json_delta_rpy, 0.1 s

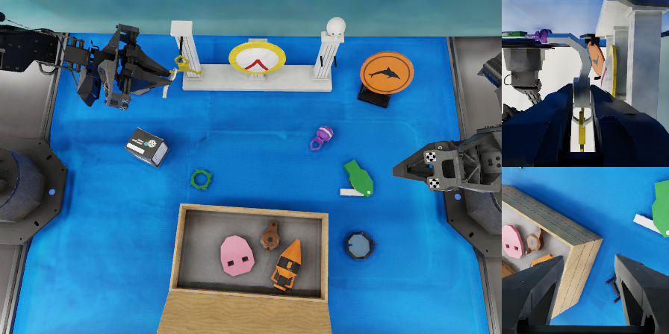R 6 -223 205, 14 60 -79, 28 -79 -55, 37. L 217 176 82, 1 -89 -46, 100 1 0, 11. Camera -137 -2 687, 28 1 -96, 2 -100 -1

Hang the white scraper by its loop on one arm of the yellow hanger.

{"right": {"grip": 0.53}, "left": {"grip": 0.36}}
